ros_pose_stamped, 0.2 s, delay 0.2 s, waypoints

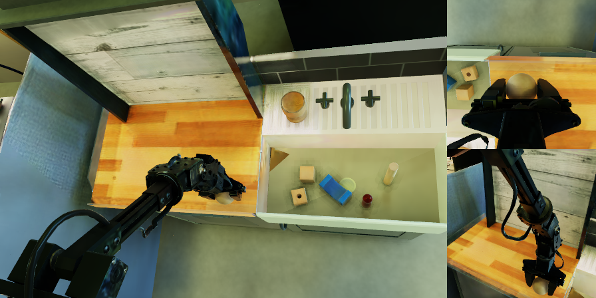R 269 -11 137, -3 -1 -100, -7 100 -1, 41. Camera 162 -243 792, 27 34 -90, 14 -94 -31
pose: {position: {x: 0.2687, y: -0.0107, z: 0.1369}, orientation: {x: 0.035, y: -0.999, z: 0.005, w: 0.016}}
gripper: {position: 0.0408}

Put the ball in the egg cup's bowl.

pose: {position: {x: 0.2755, y: -0.0115, z: 0.1588}, orientation: {x: 0.023, y: -1.000, z: 0.003, w: -0.002}}
gripper: {position: 0.0000}
